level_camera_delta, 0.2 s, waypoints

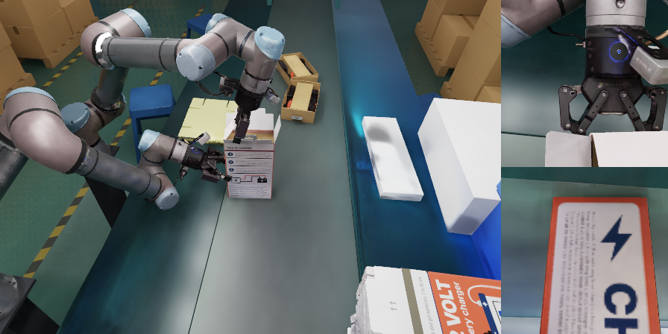R -69 850 822, 90 42 -5, 5 0 100, 69. L -40 641 783, -28 96 2, 3 -1 100, 87. Camera 961, 0 71 70, 100 0 0

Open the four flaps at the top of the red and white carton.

R500500500500499500460 L480491501500500498501
